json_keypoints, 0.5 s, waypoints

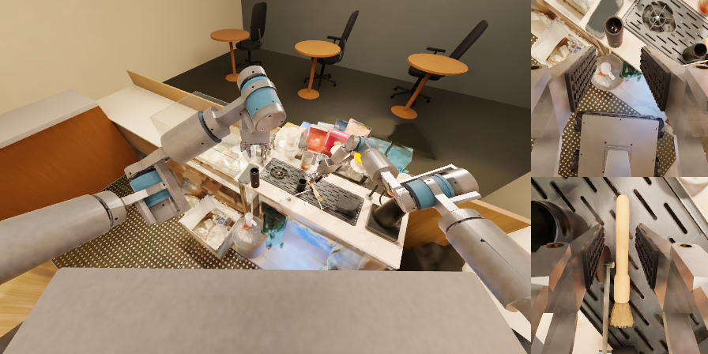R 667 -268 59, 20 18 -96, 33 -94 -10, 28. L 549 40 379, 39 3 -92, 9 -100 0, 40. Base. Camera 55 1 861, 62 0 -78, 1 -100 0
{"right": {"points": [642.9, -289.0, 174.2, 659.3, -245.3, 61.1, 675.1, -290.6, 56.2]}, "left": {"points": [501.4, 35.6, 488.8, 551.4, 9.9, 378.6, 546.1, 69.3, 378.5]}, "base": [0.0, 0.0, 0.000]}

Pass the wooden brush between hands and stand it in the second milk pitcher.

{"right": {"points": [647.4, -287.5, 172.0, 663.9, -244.0, 58.9, 679.5, -289.1, 54.0]}, "left": {"points": [501.8, 35.6, 489.1, 551.9, 10.2, 379.0, 546.5, 69.2, 378.8]}, "base": [-0.3, -0.1, 0.000]}
